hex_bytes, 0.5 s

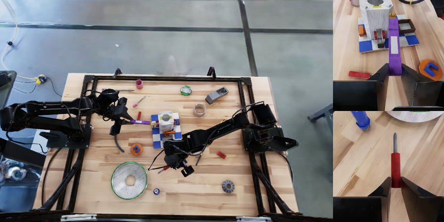R 33 969 172, -39 87 -28, -53 4 85, 12. L -168 921 371, 74 66 -12, -11 -5 -99, 16. Camera 1024, 1 91 42, 100 -1 0

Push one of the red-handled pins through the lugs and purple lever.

7F98647F675785999BFFF69B8157FA9237A476EFFF
